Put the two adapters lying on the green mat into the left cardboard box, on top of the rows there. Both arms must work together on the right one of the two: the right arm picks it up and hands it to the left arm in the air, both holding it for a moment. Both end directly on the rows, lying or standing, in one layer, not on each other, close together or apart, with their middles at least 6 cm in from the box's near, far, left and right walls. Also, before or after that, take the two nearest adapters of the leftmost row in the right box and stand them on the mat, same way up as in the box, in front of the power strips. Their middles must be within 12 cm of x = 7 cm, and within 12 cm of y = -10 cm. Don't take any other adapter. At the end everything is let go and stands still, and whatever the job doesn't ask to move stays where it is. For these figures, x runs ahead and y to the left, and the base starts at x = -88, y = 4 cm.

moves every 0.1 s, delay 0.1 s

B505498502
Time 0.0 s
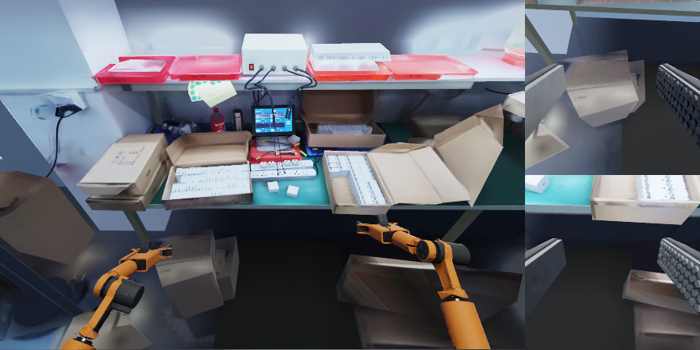C543 R596694399498567574600499503073e603650261 L403708382500568573600497503073e398653243 E500543

R498496503 L502500500 B509497501
R498496504 B514495502
R498497503 B518494502
R499498501 B519493502
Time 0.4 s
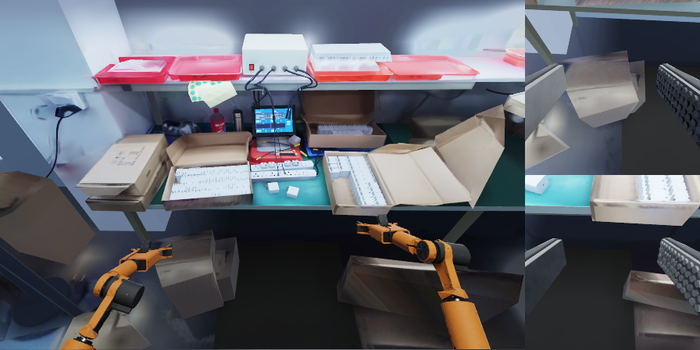C543 R596694399498567574600499503073e603650261 L403708382500568573600497503073e398653244 E500543

B519493501
B519492501
B519492502
B519492502
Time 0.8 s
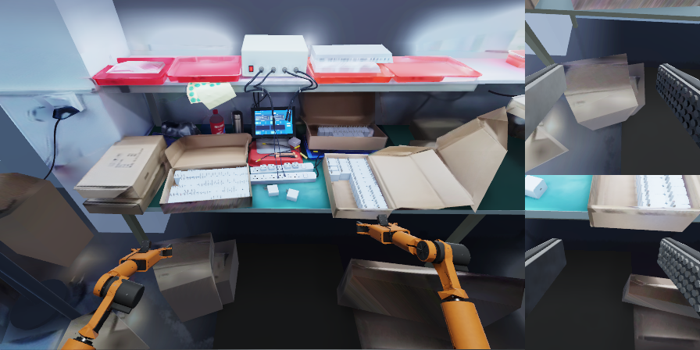C543 R599693392499567574600499503073e606650255 L406707376500568573600497502073e401652238 E500543

B519492502
B519493501
B519493501
B519493502
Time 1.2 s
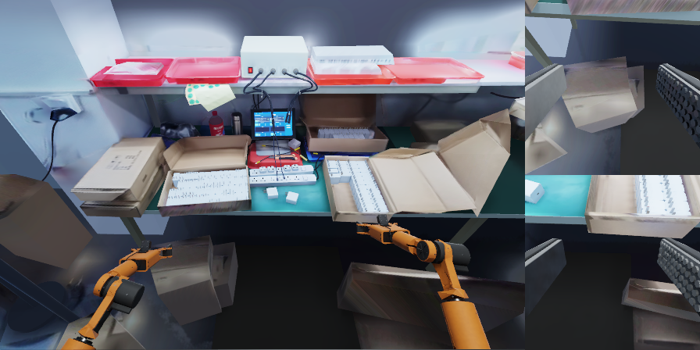C544 R599695391499567574600499502073e606652253 L406709375500568573600497502073e401654237 E500543

B519492502
B519492502
B519492501
B519492501
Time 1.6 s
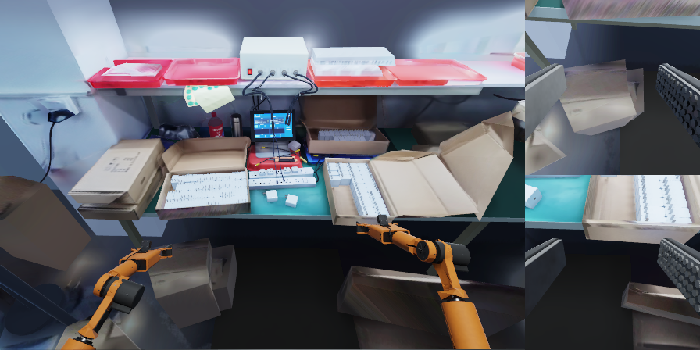C543 R600693392499567574600499502073e606649254 L407706377501568573600497501073e400651239 E500543

B519492502
B519493502
B519493502
B519493502
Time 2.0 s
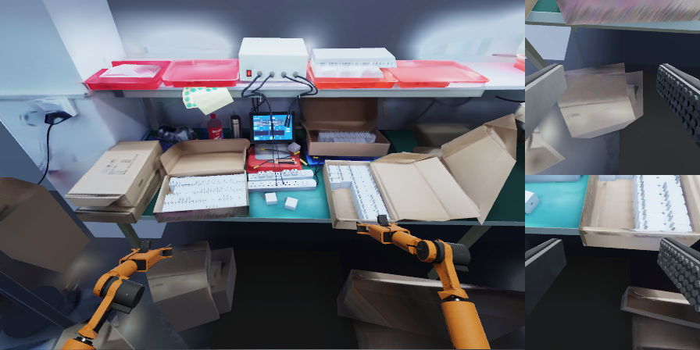C543 R597695395499567574600499502073e604651257 L404709379500568573600497502073e399654241 E500543

B519492502
B519492501
B519492501
B519492502
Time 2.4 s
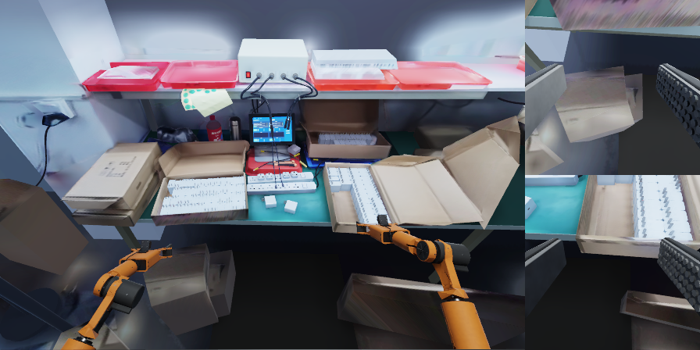C543 R600694392500567574600499501073e604651254 L407708379501568573600497500073e399653240 E500543

B519492502
B519492502
B519493501
B519493501
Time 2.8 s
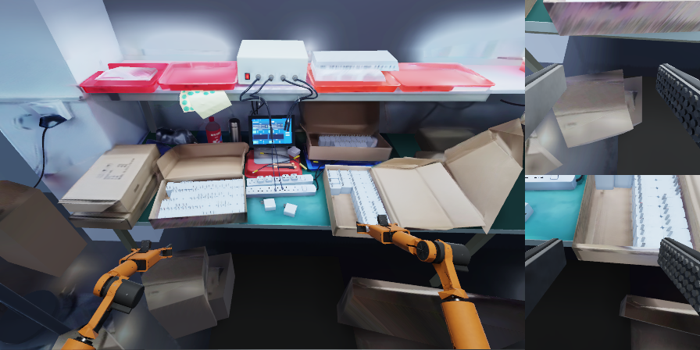C542 R599694395499567574600499502073e606650257 L406708379500568573600497502073e401653240 E500543

B519493502
B519492502
B519492502
B519492501
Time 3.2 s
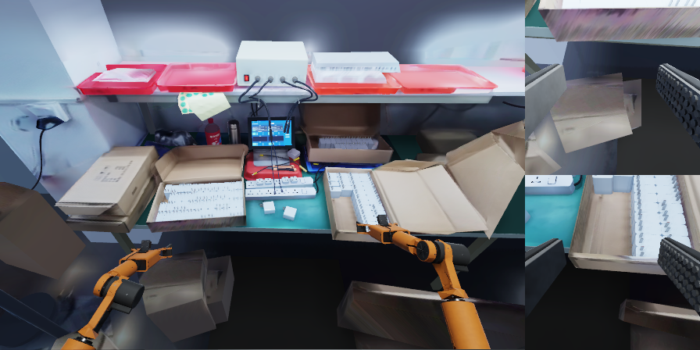C543 R597693392500567574600499500073e601650254 L404707380502568573600497500073e396652242 E500543

B519492501
B519493502
B519493502
B519493502
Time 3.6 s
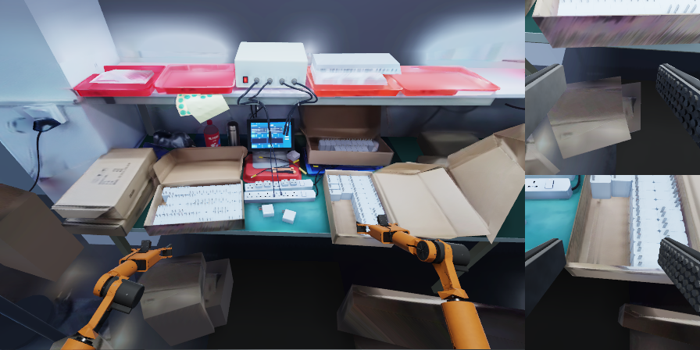C543 R597699391499567574600499501073e602655253 L404713377501568573600497501073e397658238 E500543

B519492502
B519492502
B519492501
B519492501
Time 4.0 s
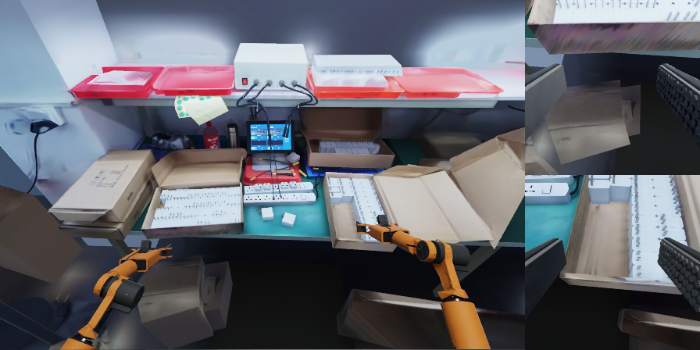C543 R596696394499567574600499501073e602652256 L403710380501568573600497501073e396655241 E500543

B519492501
B519492502
B519493502
B519493502
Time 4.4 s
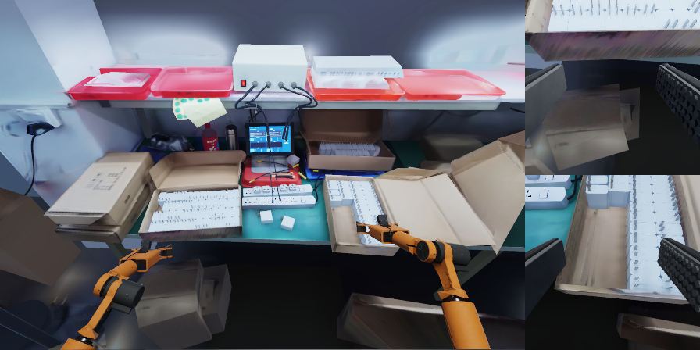C543 R596695393499567574600499501073e602651255 L403709379501568573600497501073e396654240 E500543

B519493501
B519492501
B519492502
B519492502
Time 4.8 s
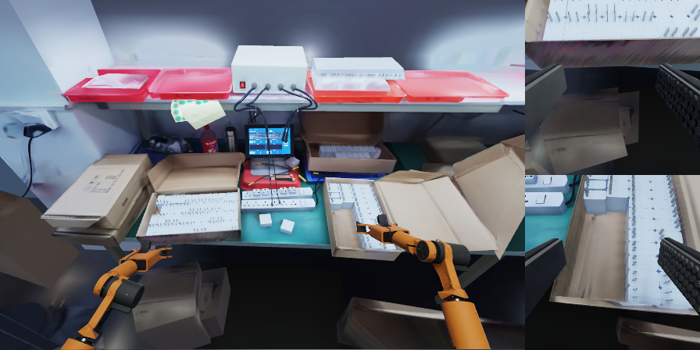C543 R598695392499567574600499501073e603651254 L405708378501568573600497501073e398653240 E500543

B519492502
B519492502
B519493502
B519493501
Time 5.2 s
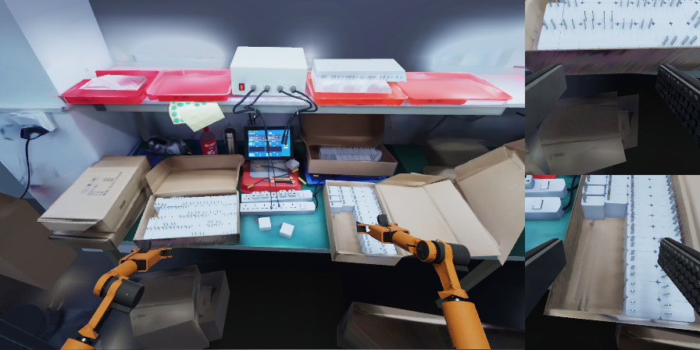C542 R597690394500567574600499500073e601646256 L404704382502568573600497500073e396649243 E500543

B519493501
B519492501
B519492502
B519492502
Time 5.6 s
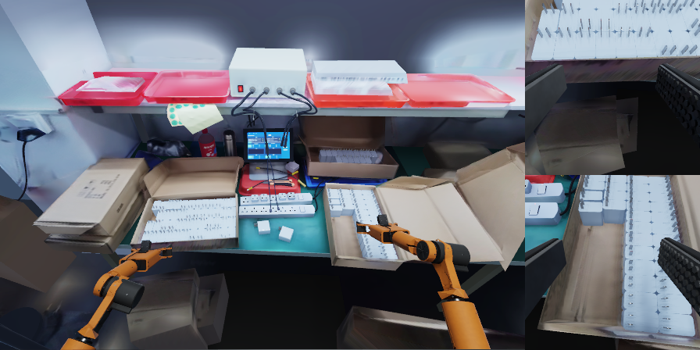C543 R599696393499567574600499502073e605652255 L406709379501568573600497501073e399654240 E500543

B519492502
B519492501
B519492501
B519493502
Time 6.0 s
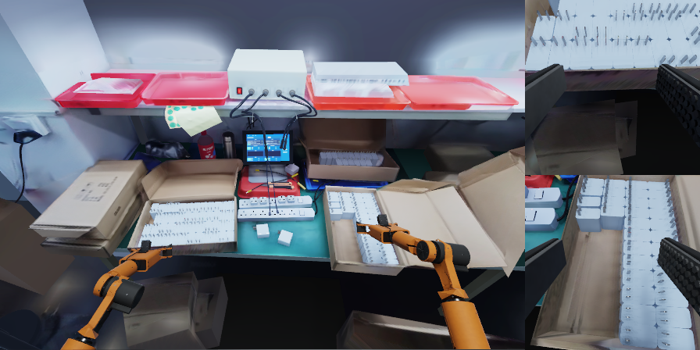C542 R599692396498567574600499504073e608649258 L407706377499568573600497503073e403651239 E500543

B519493502
B519493502
B519492502
B519492502
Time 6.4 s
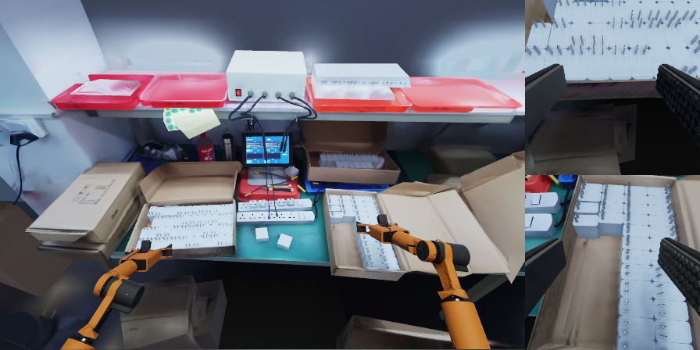C543 R598694394499567574600499502073e605650256 L405707378500568573600497502073e399652240 E500543

B519492501
B519492501
B519492501
B519492502
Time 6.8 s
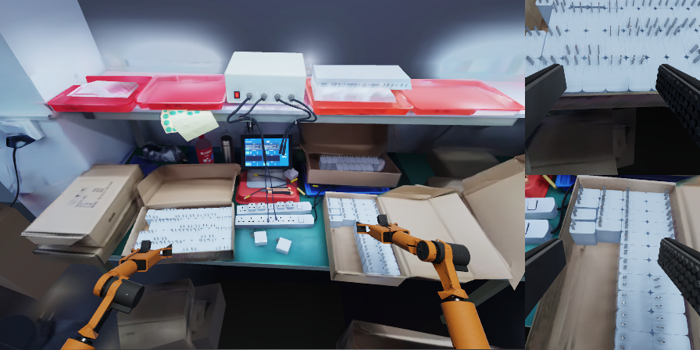C543 R597693393499567574600499501073e602650256 L404707380501568573600497501073e397652241 E500543

B519493502
B519493502
B519493501
B519492502
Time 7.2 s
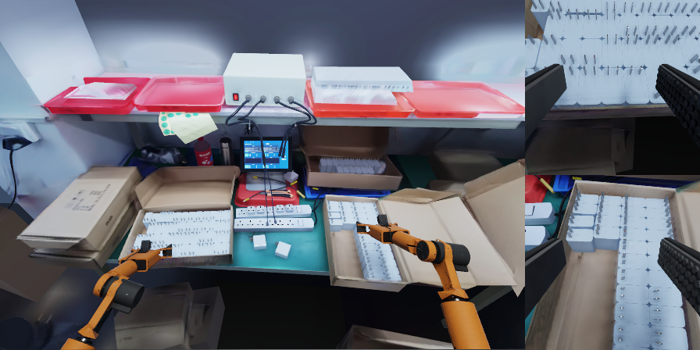C543 R597695390499567574600499502073e604651252 L404709375501568573600497502073e398654236 E500543

B519492502
B519492502
B519492501
B519492501
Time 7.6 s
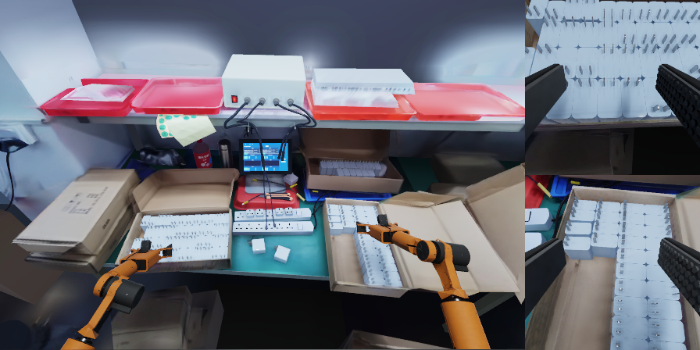C543 R597696393499567574600499502073e604652255 L404710376500568573600497502073e399655238 E500543

B519492502
B519493502
B519493502
B519493502
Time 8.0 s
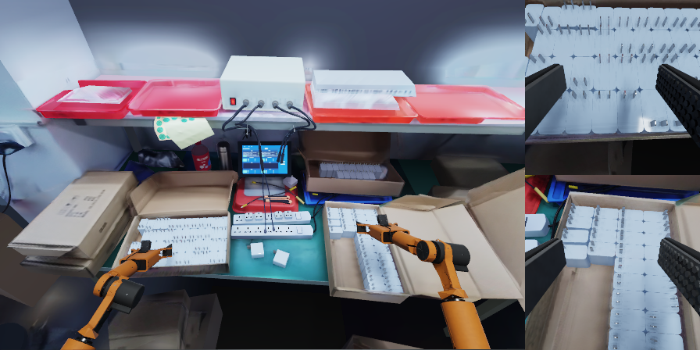C543 R600692393499567574600499501073e605649255 L407706379501568573600497501073e400651240 E500543

B519492501
B519492501
B519492502
B519492502
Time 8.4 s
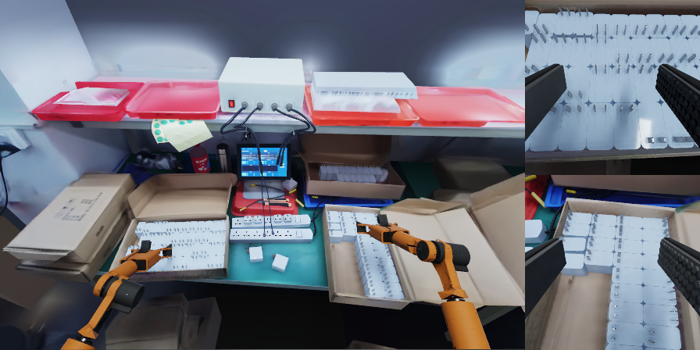C543 R597696390498567574600499503073e604652252 L404709373500568573600497503073e399655234 E500543

B519492502
B519492502
B519492501
B519493501
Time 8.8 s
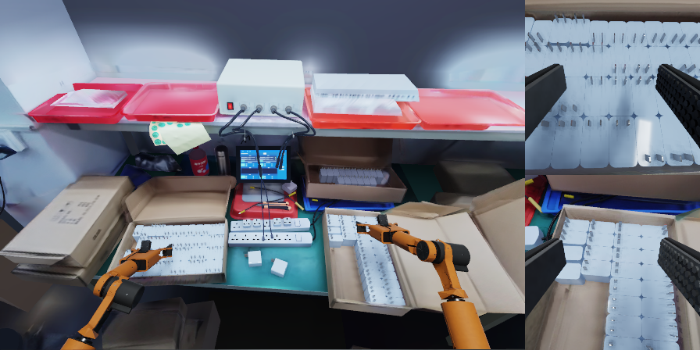C543 R598695394498567574600499503073e606651256 L406708377500568573600497503073e401653238 E500543

B518493501
B518493502
B518492502
B519492502
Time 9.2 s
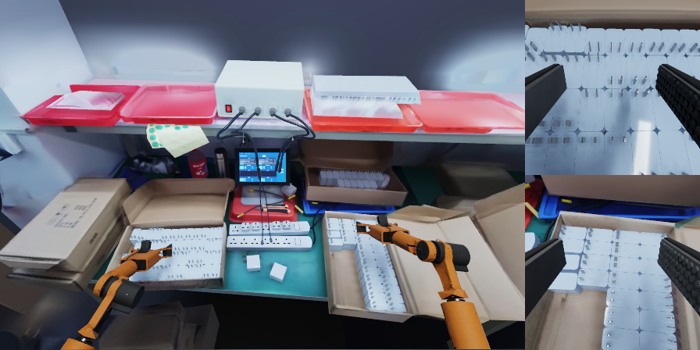C543 R600696391500567574600499501073e605653253 L407710378501568573600497501073e399655239 E500543

B519492502
B519492501
B519492501
B519492501
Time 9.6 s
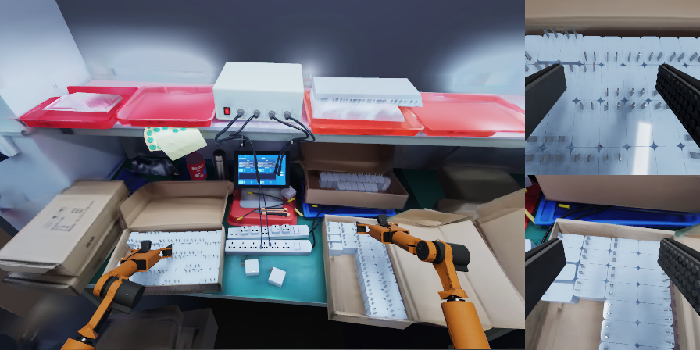C543 R597696395499567574600499501073e603652257 L404710381501568573600497501073e397655243 E500543

B519493502
B519493502
B519493502
B519492502
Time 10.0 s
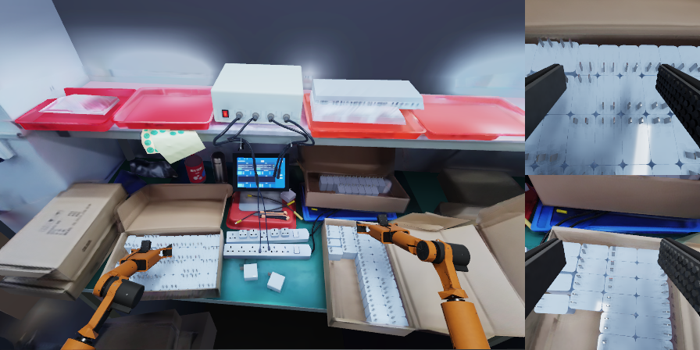C543 R599694393499567574600499501073e604650255 L406708379501568573600497501073e399653240 E500543

B519492502
B519492501
B519492501
B519492501
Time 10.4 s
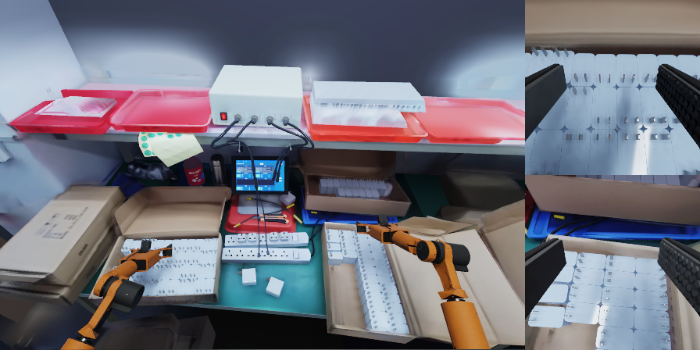C543 R598695392499567574600499501073e604651254 L405709378501568573600497501073e398654239 E500543

B519492502
B519492502
B519493502
B519493502
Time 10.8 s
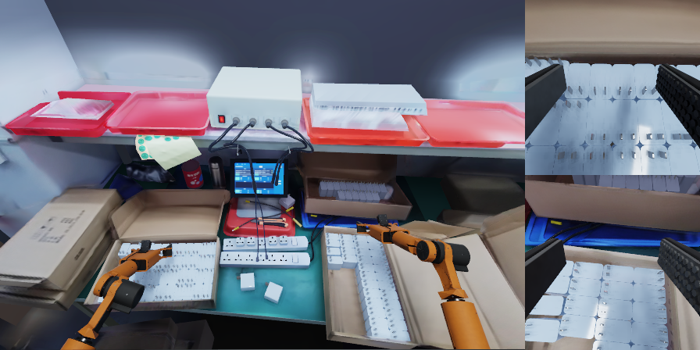C543 R597694394499567574600499502073e603650256 L404708379501568573600497501073e397653240 E500543

B519493502
B519492501
B519492501
B519492502
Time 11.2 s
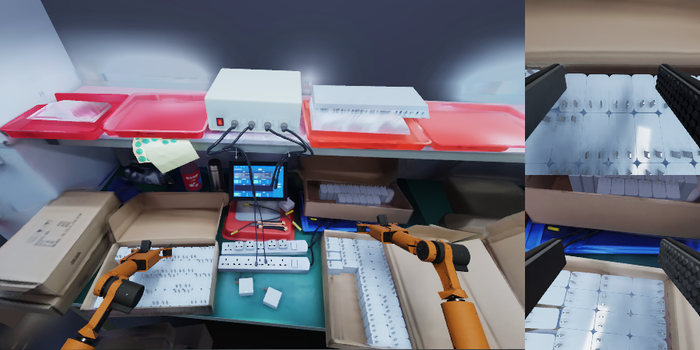C543 R598694393499567574600499502073e604650255 L405707378501568573600497502073e398652239 E500543

B519492502
B519492502
B519492501
B519492501
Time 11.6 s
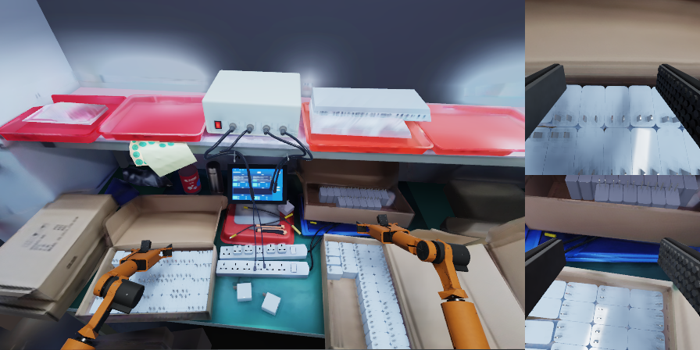C543 R600690396498567574600499503073e607646258 L407704379500568573600497503073e402649240 E500543

B514494501
B509496501
B505497501
hold
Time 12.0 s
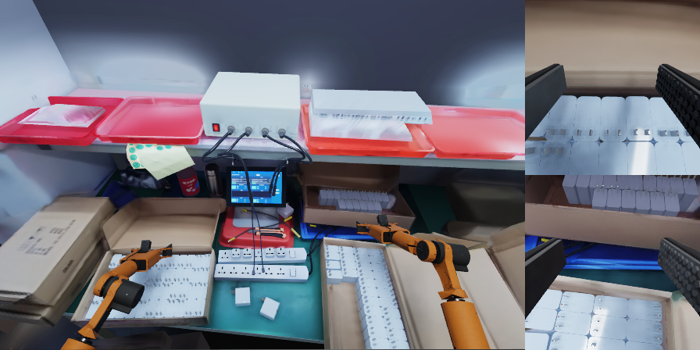C543 R599694393499567574600499502073e605651255 L406708378501568573600497502073e400653239 E500543

hold
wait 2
L507500496499504501500
L514500493498508502500
L527500487496515504500
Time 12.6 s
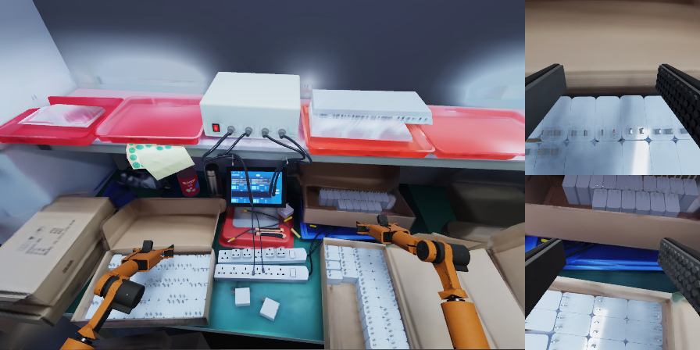C543 R599694391499567574600499502073e605650253 L409708375503569572600498497073e397653237 E500543

L538501481495521505500
L548501475493527506500
L555501472492532508500
L557501471492533508500
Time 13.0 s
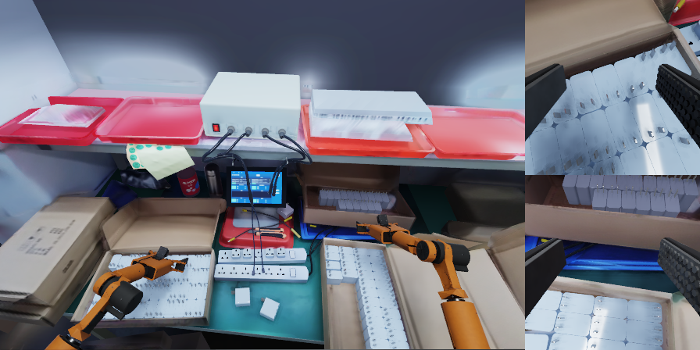C543 R599694391499567574600499502073e605650253 L427709364521577561592505462073e385650241 E500543

L557500471492532508500
L556504472492532508500
L557507474492533508500
L554514475492533508500
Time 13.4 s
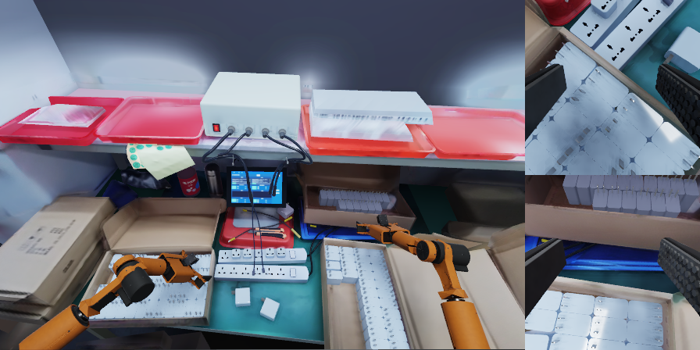C543 R599694391499567574600499502073e605650253 L453711351536586536561507421073e377645260 E500543

L551519476493532508500
L543520480494527507500
L534519485494522505500
L522513491496514503500
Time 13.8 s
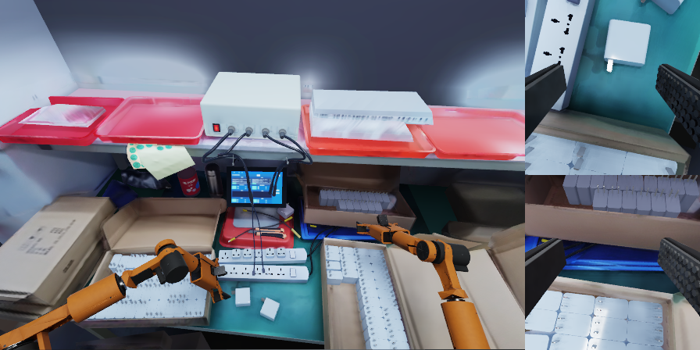C542 R599694391499567574600499502073e605650253 L472720341536593509519502402073e386640279 E500543

L513507496498507502500e523504502
L507502499500504501500e516506495
L503500499
hold
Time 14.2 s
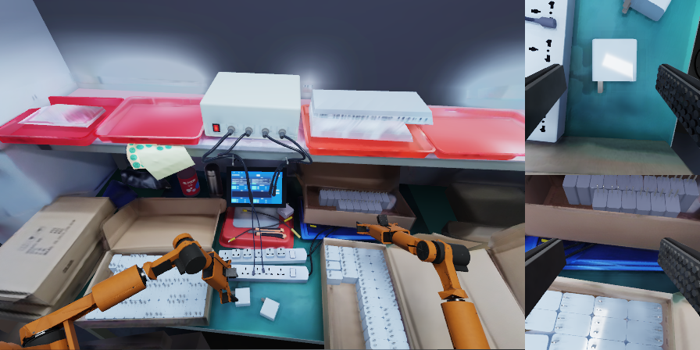C542 R599694391499567574600499502073e605650253 L478722340535594503508501400073e394640283 E500543

hold
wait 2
L502508499
L504516499499500499500
L506521499
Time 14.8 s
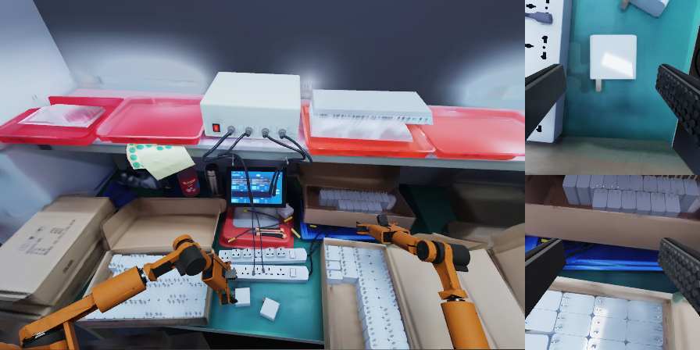C542 R599694391499567574600499502073e605650253 L477724340534594503507501400073e395640283 E500543

L508523499e518507493
L508523500e520507492
L510522499
L508516500
